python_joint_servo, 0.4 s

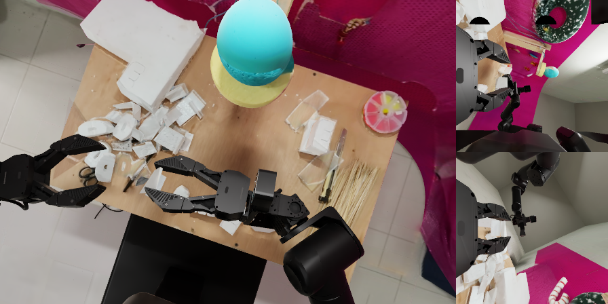R joints 7 -31 25 -130 -42 35 48, 235 102 217, -11 99 -4, 90 8 -44, 47. L joints 60 33 25 -127 53 -8 -62, 228 198 239, 48 -87 8, -84 -44 31, 74. Camera 309 -18 749, 3 2 -100, 32 -95 0
right.servo_j([0.115, -0.540, 0.436, -2.264, -0.730, 0.610, 0.837])
right.gripper.move(0.047)
left.servo_j([1.040, 0.580, 0.431, -2.219, 0.924, -0.143, -1.076])
left.gripper.move(0.074)

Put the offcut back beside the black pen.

right.servo_j([0.014, -0.507, 0.573, -2.386, -0.636, 0.902, 0.586])
right.gripper.move(0.036)
left.servo_j([1.087, 0.561, 0.626, -2.214, 0.906, -0.138, -1.071])
left.gripper.move(0.075)
